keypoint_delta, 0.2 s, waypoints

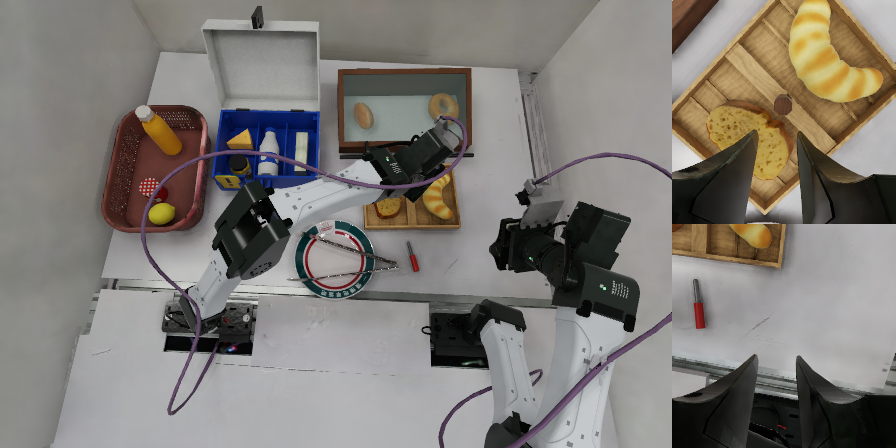R 347 658 171, -10 79 60, 99 2 14, 31. L 192 722 343, 47 75 46, 71 -2 -70, 29. Camera 839, 1 95 31, 100 -2 0

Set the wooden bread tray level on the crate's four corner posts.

R515495506518505498509502492 L508508503503497503495496508
